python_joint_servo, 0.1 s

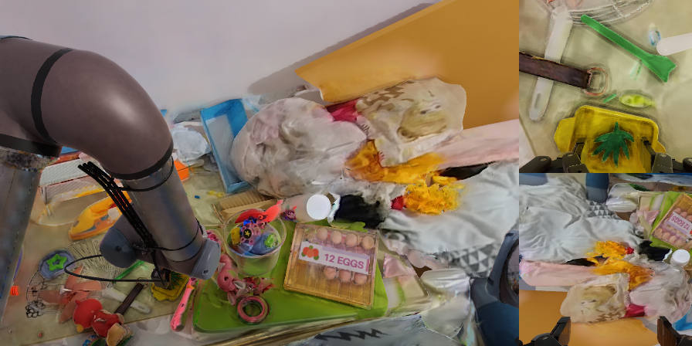R joints 45 -127 110 -95 -70 -42, 374 -477 636, 50 -1 -87, -2 100 -2, 88. L joints 57 -44 121 -167 -90 81, 484 262 24, -1 0 -100, 92 -40 -1, 59. Camera -198 194 964, 72 -16 -67, -22 -97 0
right.servo_j([0.784, -2.222, 1.919, -1.655, -1.227, -0.726])
right.gripper.move(0.088)
left.servo_j([0.987, -0.776, 2.114, -2.909, -1.566, 1.410])
left.gripper.move(0.059)

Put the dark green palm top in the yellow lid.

left.servo_j([0.987, -0.783, 2.116, -2.903, -1.566, 1.410])
